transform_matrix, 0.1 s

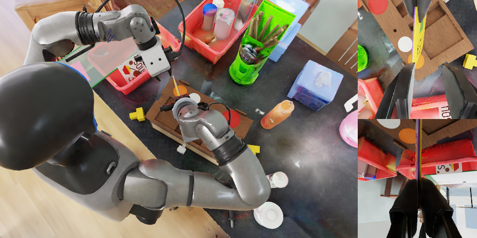R 245 -85 223, 53 39 -75, -66 75 -8, 3. L 271 -21 269, -12 -41 -91, -73 65 -20, 27. Camera -4 -202 809, 31 15 -94, 43 -90 -1
right matrix: -0.531 -0.660 0.531 0.245 -0.537 0.747 0.391 -0.085 -0.655 -0.078 -0.752 0.223; gripper: 0.003
left matrix: -0.672 -0.731 -0.116 0.271 -0.640 0.653 -0.405 -0.021 0.372 -0.198 -0.907 0.269; gripper: 0.027

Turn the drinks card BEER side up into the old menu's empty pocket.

right matrix: -0.490 -0.701 0.519 0.246 -0.607 0.701 0.375 -0.075 -0.626 -0.131 -0.769 0.229; gripper: 0.000
left matrix: -0.667 -0.737 -0.106 0.273 -0.641 0.642 -0.421 -0.022 0.378 -0.212 -0.901 0.274; gripper: 0.028
